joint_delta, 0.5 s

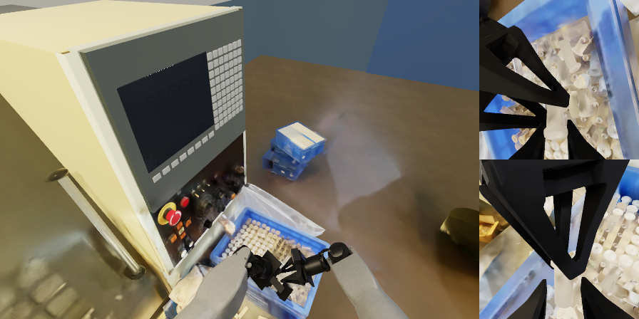R joints -12 -11 12 59 17 13 80, 519 -71 198, -8 87 -49, 100 5 -7, 29. L joints 13 16 -40 -81 -62 -20 53, 518 -47 213, 19 -50 -84, -57 64 -51, 19. Torso joints -45. Base. Camera 155 61 1049, 76 1 -65, -1 -100 -3

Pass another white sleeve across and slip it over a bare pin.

R501491495507492496514503 L499502501490507500509494 B500500500
